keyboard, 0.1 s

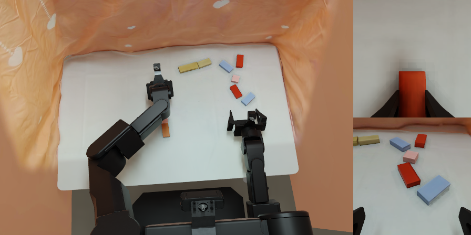R 255 1143 376, -6 37 93, 100 -1 7, 99. L -82 1172 505, -8 82 57, 99 1 13, 26. Camera 1198, -1 95 30, 100 1 0

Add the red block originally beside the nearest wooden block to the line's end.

L> d1 s4 x10
